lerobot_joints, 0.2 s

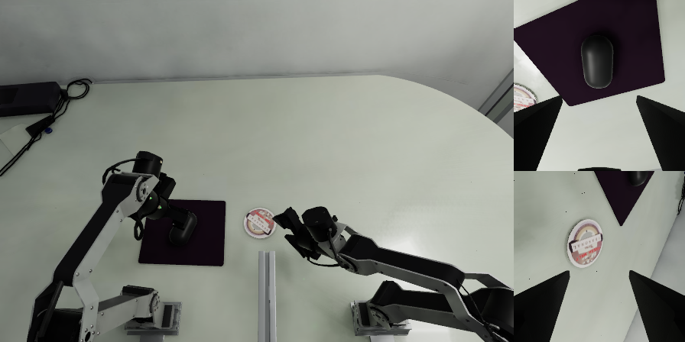R joints 49 67 22 6 0 90, 209 -51 107, 50 58 -65, 43 48 76, 70. L joints -7 71 53 -60 2 14, 233 251 142, 20 -7 -98, 37 93 1, 85. Camera -106 8 897, 53 1 -85, -1 -100 -1
{"right_j1.pos": 48.6, "right_j2.pos": 67.4, "right_j3.pos": 21.8, "right_j4.pos": 6.0, "right_j5.pos": -0.4, "right_j6.pos": 90.2, "right_grip.pos": 79, "left_j1.pos": -7.1, "left_j2.pos": 71.3, "left_j3.pos": 53.4, "left_j4.pos": -60.1, "left_j5.pos": 2.4, "left_j6.pos": 14.0, "left_grip.pos": 97}

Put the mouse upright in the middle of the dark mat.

{"done": true}
